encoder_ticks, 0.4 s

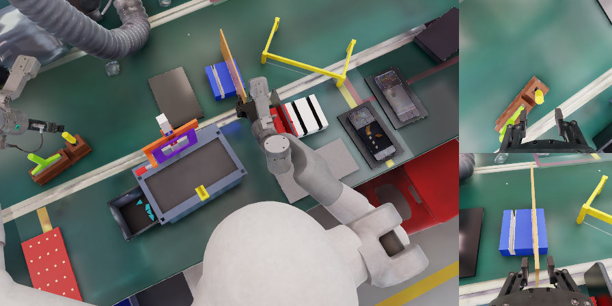R joints -2 22 -21 -124 47 43 -54, 477 -191 105, 87 -11 -49, -12 -99 1, 26. L joints -115 38 127 -59 -74 57 -46, 575 318 200, 24 -16 -96, -55 -84 0, 39. Camera 90 43 1037, 26 -12 -96, -42 -91 0
2022,2302,1813,633,2587,2532,1435,26,738,2485,3493,1381,1211,2696,1522,39

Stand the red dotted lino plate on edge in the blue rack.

2071,2226,1867,529,2674,2702,1322,26,738,2485,3493,1381,1211,2696,1522,40
